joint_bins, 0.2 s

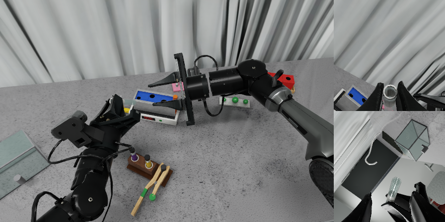R joints 12 109 -94 82 67 38, 390 23 217, 11 96 -25, -75 -8 -65, 37. L joints -43 71 -46 -59 -33 9, 359 121 242, 98 -18 0, -14 -74 66, 13. Camera 8 50 657, 60 -8 -80, -14 -99 0

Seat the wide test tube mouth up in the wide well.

124 130 118 114 128 114 95 128 128 128 128 128 128 0
